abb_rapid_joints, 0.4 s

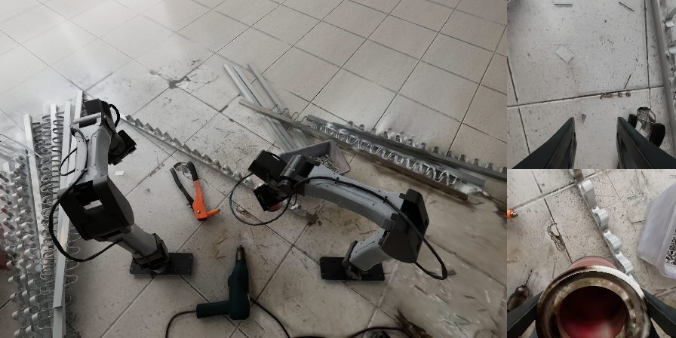R joints 58 88 76 -63 7 24, 188 -42 160, 24 16 -96, 55 -84 0, 73. L joints 23 91 81 -62 -4 -25, 319 457 168, 25 19 -95, 74 -67 6, 38. Camera -154 0 911, 50 2 -87, 3 -100 0
T_ROB_R: MoveAbsJ [58.3,87.9,76.2,-62.9,7.1,24.5], vmax, fine, tool0;
T_ROB_R: g_MoveTo 72.7;
T_ROB_L: MoveAbsJ [22.5,91.0,81.0,-62.1,-4.2,-24.9], vmax, fine, tool0;
T_ROB_L: g_MoveTo 37.7;

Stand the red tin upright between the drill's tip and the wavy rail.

T_ROB_R: MoveAbsJ [64.6,93.7,75.9,-54.0,7.9,21.9], vmax, fine, tool0;
T_ROB_R: g_MoveTo 62.7;
T_ROB_L: MoveAbsJ [25.7,100.3,82.4,-58.7,-7.5,-37.9], vmax, fine, tool0;
T_ROB_L: g_MoveTo 37.2;
